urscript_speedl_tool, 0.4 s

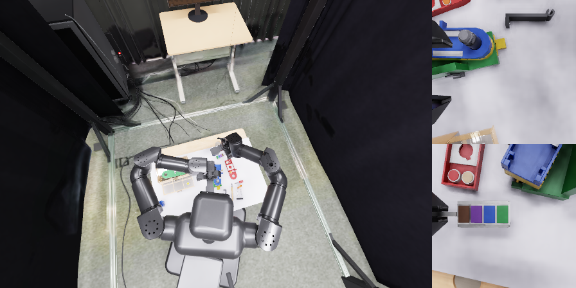R 103 1208 432, 0 100 0, -45 0 89, 4. L -16 1147 238, 1 100 0, -100 1 1, 58. Camera 1294, 2 92 38, 100 -2 0

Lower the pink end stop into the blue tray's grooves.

speedl(in_tool([0.009, 0.000, -0.007, -0.01, -0.01, -0.15]), a=5) # right
rq_move(255) # right
speedl(in_tool([-0.024, 0.045, -0.005, -0.01, -0.02, 0.02]), a=5) # left
rq_move(114) # left
